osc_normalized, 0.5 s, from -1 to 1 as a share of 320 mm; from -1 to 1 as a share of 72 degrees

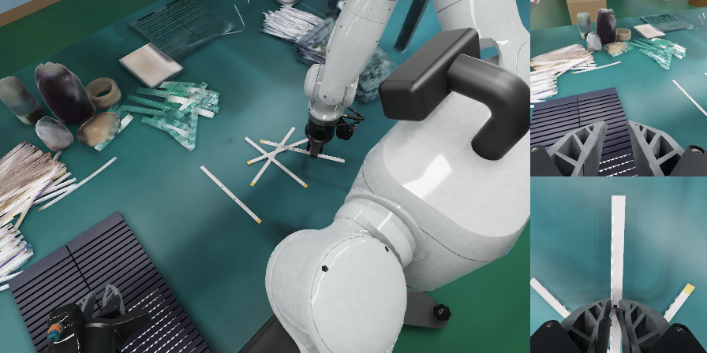R 274 -156 47, 3 2 -100, -49 87 0, 9. L 250 416 256, 76 -30 -58, -36 -93 0, 19. Camera -9 310 798, 36 -36 -86, -71 -71 0

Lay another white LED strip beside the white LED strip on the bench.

[0.099, 0.070, -0.002, 0.033, -0.057, 0.114, 1.00, 0.000, 0.000, 0.000, 0.000, 0.000, 0.000, 0.55]
